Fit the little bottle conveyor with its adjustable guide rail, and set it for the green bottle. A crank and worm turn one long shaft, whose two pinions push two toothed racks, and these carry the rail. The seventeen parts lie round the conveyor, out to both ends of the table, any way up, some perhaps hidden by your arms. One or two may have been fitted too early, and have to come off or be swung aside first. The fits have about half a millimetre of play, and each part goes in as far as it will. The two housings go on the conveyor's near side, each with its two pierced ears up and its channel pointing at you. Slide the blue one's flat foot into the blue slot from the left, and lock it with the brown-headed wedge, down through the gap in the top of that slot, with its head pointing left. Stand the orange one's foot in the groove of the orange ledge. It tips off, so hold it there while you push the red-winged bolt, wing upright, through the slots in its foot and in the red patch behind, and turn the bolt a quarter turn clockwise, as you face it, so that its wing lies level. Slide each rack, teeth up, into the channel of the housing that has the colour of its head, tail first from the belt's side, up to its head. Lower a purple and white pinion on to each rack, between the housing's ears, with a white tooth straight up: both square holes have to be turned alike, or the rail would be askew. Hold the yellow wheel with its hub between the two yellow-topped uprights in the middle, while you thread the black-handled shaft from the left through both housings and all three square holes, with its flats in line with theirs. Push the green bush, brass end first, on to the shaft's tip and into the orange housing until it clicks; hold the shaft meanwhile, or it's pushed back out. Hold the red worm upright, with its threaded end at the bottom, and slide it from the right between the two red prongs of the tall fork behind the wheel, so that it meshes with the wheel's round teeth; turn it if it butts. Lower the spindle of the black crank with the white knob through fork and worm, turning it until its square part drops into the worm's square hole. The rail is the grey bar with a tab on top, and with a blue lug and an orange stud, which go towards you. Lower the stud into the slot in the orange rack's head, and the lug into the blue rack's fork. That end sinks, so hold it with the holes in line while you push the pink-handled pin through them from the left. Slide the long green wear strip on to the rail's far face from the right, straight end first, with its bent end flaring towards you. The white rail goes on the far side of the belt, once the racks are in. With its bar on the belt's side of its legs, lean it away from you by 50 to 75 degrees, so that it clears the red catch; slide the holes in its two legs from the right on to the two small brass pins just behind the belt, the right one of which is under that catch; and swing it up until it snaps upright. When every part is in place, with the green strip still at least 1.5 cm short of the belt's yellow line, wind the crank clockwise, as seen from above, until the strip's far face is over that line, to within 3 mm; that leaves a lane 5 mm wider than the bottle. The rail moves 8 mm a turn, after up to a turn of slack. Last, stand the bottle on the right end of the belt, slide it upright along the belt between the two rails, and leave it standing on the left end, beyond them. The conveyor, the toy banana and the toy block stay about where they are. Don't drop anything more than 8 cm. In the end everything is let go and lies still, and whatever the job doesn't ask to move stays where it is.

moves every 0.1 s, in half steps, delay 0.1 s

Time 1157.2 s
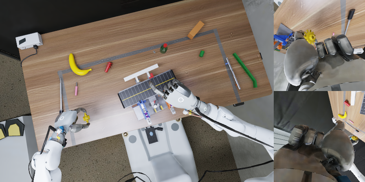C584 R523698276455559567555577469069e661701205 L440739237534593486460528587051e437686118

R492504511 L540476524501498492490
R497496504 L551474530500496488490e498512520
L565470535501498484490e497514526
L541470528504498489490
L539468530504498491490
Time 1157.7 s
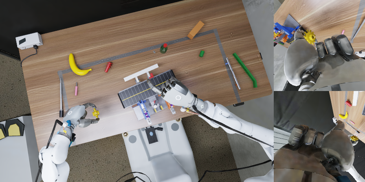C584 R522699277455559567555578469069e659703206 L451734243543589486461532586051e436687122

L551472532501496486490
L562468536501498484490
L539472528504498491490e500514522
L539470528504498491490e502518523
L553470532503496486490
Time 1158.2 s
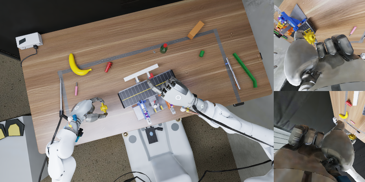C584 R522698277455558567555578469069e659703206 L462729249553584488462536585051e436688127

L564464537503496484490
L539468528504498491490
L541468528504498491490
L551470532501496486490
L567464535501498482490
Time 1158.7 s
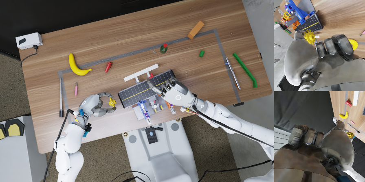C584 R522698277455558567555578469069e659703206 L476724256564576489464542583051e436692134

L541466530504498489490
L541464530506498489490
L553468532503496486490
L569466535501496482490
L546466527504498489490
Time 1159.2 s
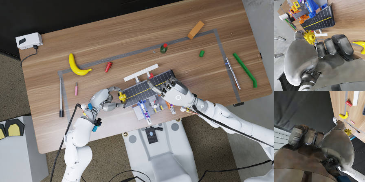C584 R522698277455558567555578469069e659703206 L487720263572569492466546582050e437696142

L544464527504498489490
L553468531503496484490
L569466534503498482490
L548470525502500488490
L548468525503500486490
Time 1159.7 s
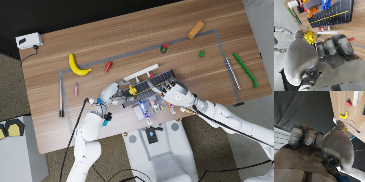C584 R522698277455558567555578469069e659703206 L499714269579561494469549582050e441702151

L551468530503496486490
L558470529501496484490
L550470524503498486490
L541474520502500488490
L534480515502500490490
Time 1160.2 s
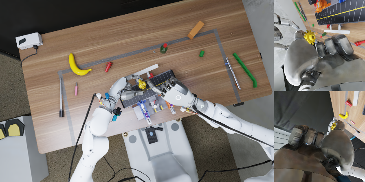C584 R522698277455558567555578469069e659703206 L510708276586551497472551581050e446707160

L526484513501498492490
L522488510
L521490508501500496490
L517490507501500496490
L515492507501500496490
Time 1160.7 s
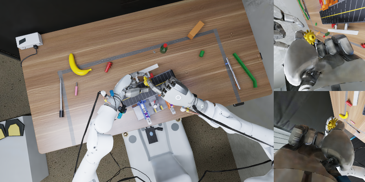C584 R522698277455558567555578469069e659703206 L514706278588548498473552581050e449709164

L517492505499500496490
L515492505499500496490
L509494504
L504498503
hold
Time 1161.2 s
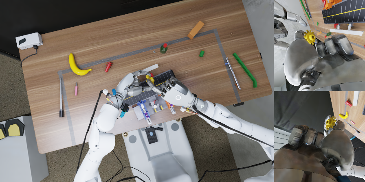C584 R522698277455558567555578469069e658703207 L517704280589546498474553581050e450710166

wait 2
R492510509498500498500
R487516516499500496500
R484516517499500494500
R487510514
R492506511
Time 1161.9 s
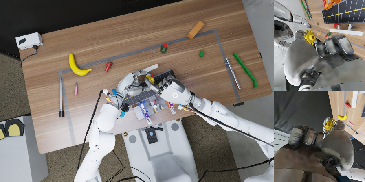C584 R520701279456560567557576469069e656705209 L517704280589546498474553581050e451710166

R494508509
R492508509500498498500
R492510511
R493508513
R494506509
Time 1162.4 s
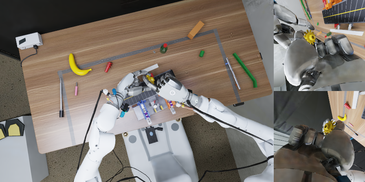C584 R518703282456561567558575469069e654706211 L517704280589546498474553581050e451710166

R497502504500500500495
R500500500500500500495
R500500500500500500493
R500500500500500500493
R500500500500500500493
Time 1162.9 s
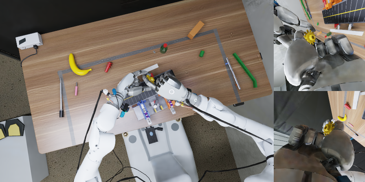C584 R518704282456561566558575469060e653706211 L517704280589546499474553581050e451710166

R500498500500500500493
R500498500500500500493
R500496500500500502493
R502496500502500502493
R500496500502500502495
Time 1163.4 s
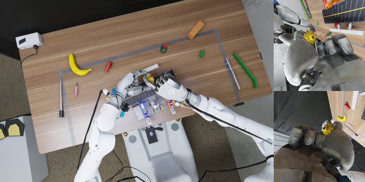C584 R518705282456561566558575469052e653706211 L517704280589546499474553581050e451710166

R502496502500502500493
R502494502500502500493
R502492502500500500495
R501492504502500502495
R501492504502500502507
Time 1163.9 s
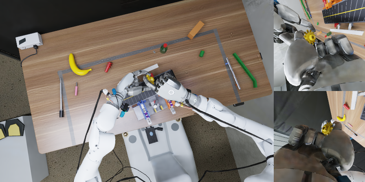C584 R517705281456561565559575469043e653706211 L517704280589546499474552581050e451710166

R503490507502502502493
R503490507502502502493
R503488507502502502493
R502488509502502500495
R502488509502502500495
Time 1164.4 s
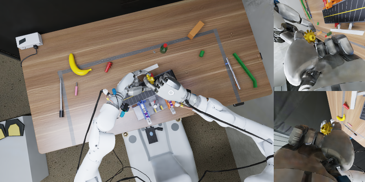C584 R517706281456561565559575469042e653706211 L517704280589546499474552581050e451710166

R502488509502502502507
R502488509
R503488507
R503488507
R502488509
R502488509
R502486509
R502486509504502503533
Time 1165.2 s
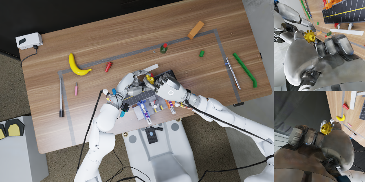C584 R517706281456562565559575469042e653706211 L517704280589546499474553581049e451710166

R502486509504502503533
R503490507502502500518
R504496503 L497492504
R502498502 L497492504
L497492504
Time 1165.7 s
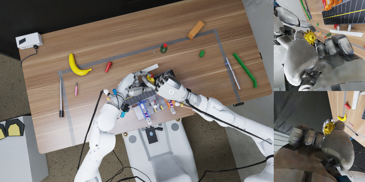C584 R517704282456560566558576470069e653706211 L517705279589545498475554580049e451710166

L497492504
R508488489 L497494504
R516478481 L497494504
R519474473 L498496502
R518474471 L498496502
R512488482 L498496502
R506498491
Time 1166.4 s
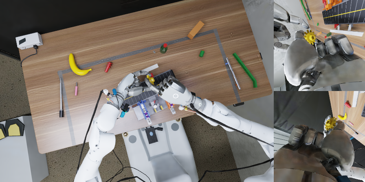C584 R521699278456560567558576470069e657703209 L517705279589545498475553581049e451710166

hold
hold
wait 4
R495510507495502503500
R491518513493506507500
R489522514493506507500
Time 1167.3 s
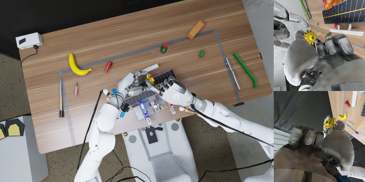C584 R521700278456561566556576468069e657704208 L517704280589545498475553581049e451710166

R490520510495504505500
R493514507
R495510507
R494508509
R491510513
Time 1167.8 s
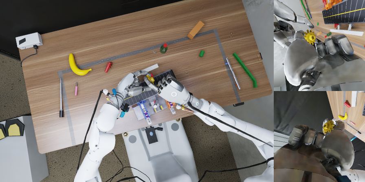C584 R519703280456561566553577464069e654708208 L517704280589546498474553581049e451710166

R490508510
R495506507500500500495
R498502502500500500495
R498500500500500500493
R498500500500500500493
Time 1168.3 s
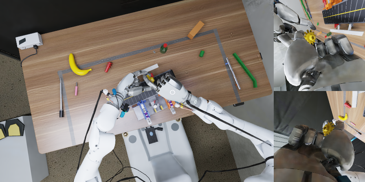C584 R518705282456561566553577464064e653708208 L517704280589546498474553581049e451710166

R498500500500500500493
R498500500500500502493
R498500500500500502493
R498502500500500500493
R500502500500500500493
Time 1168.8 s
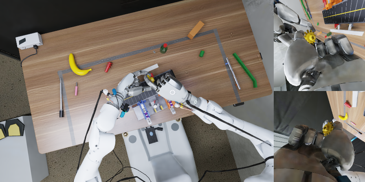C584 R518704282456561566553577464053e653709208 L517704280589546498474553581049e451710166

R500502500500500500495
R500502500500500500495
R500502500500500500507
hold
hold
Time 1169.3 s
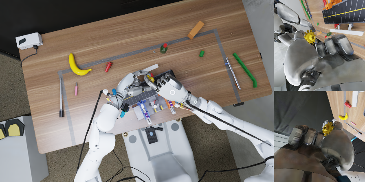C584 R518704282456561566553577464053e653709208 L517704280589546498474553581049e451710166

hold
R500502500500500500490
hold
hold
hold
hold
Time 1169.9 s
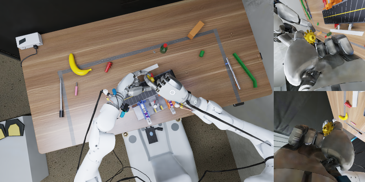C584 R518704282456561566553577464052e653709208 L517704280589546498474553581049e451710166

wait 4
L500502500500500500526
L500502500500500500526
L500500500500500500516
hold
hold
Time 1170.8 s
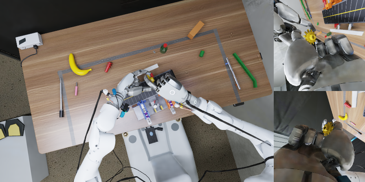C584 R518705282456561566553577463052e653709208 L517704280589546498474553581069e450710166

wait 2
L484498497
L469496494
L472498495
L477502494
L477500492
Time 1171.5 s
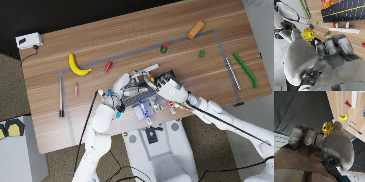C584 R518705282456561566553577463052e653709208 L512703279589546498475553581069e448709164

L472500495
L481502494
L485502495
L485500495
L485500495
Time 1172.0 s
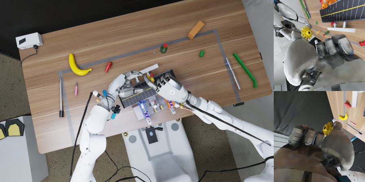C584 R518705282456561566553577464052e653709208 L508703278589546499474553581069e447708162

L485500495
L488502498
L494502499
hold
hold
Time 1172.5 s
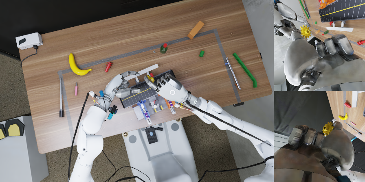C584 R518705282456561566553577464052e653709207 L505703278589546499474553581069e446707161

hold
R513500474493502505490
R525500446486504510490
R532508427482504511490
R522514451487502506490
R521512453487502506490
R529506444484504509490
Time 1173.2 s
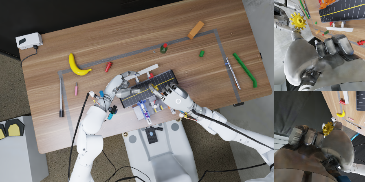C584 R524704271453564561545576454052e660707198 L505703277589546498474553581069e446707161

R532506427483504513490
R519512453488502508490
R519524453487502506490
R527526446484504509490
R530532430482504511490
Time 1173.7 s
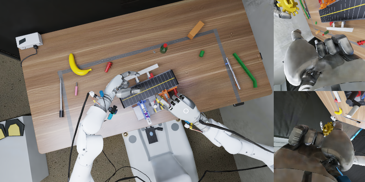C584 R530705257449566555537575445052e666704187 L505703277589546498474553581069e446707161

R528554440482504507490
R522570451487504506490
R520578459487504504490
R513586474489502502490
R507586485494500501490
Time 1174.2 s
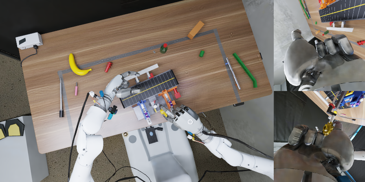C584 R534716247446567551531572437052e669702175 L505703277589546498474553581069e446707161

R503586493
R503554496
R500546500
R498546502
R500556500
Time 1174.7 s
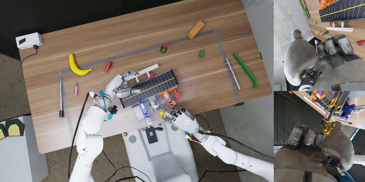C584 R535733246446568549531570436052e667705172 L505703277589546498474553581069e446707161

R500544502
R500532500
R497524506
R494518509
R494514511
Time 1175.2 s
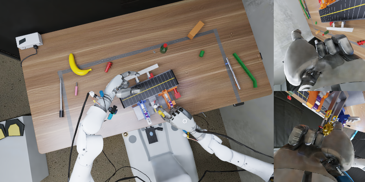C584 R535740247446569549531570436052e665708172 L505703277589546498474553581069e446707161

R494512511
R494512509
R494512509
R494510509
R497508506
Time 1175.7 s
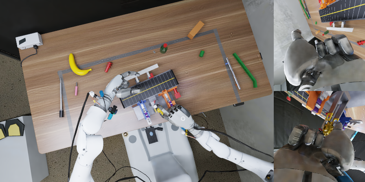C584 R533742250446568549531570436052e663710173 L505703277589546498474553581069e446707161

R499506504
R502506502
R502506502
R500506502
R500506502
R502506502
R502506502
R502506502
R502506502
R502506502
R502506502
R502506502
R500512502498506498490
R497518504501508496490
R499518504499508496490
